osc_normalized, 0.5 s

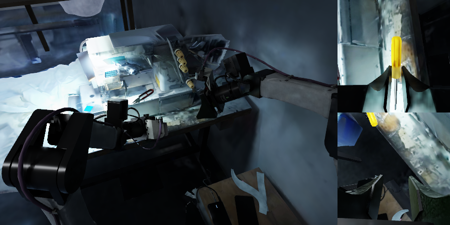R 440 6 117, 21 77 -60, 93 -35 -11, 42. L 417 186 64, 56 -68 -47, -72 -13 -68, 15. Camera -105 122 664, 70 0 -71, 0 -100 0

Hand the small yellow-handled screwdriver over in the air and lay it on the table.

[0.053, 0.154, -0.123, 0.054, 0.001, 0.143, 0.05, 0.040, -0.113, 0.012, 0.061, -0.121, -0.134, 1.00]
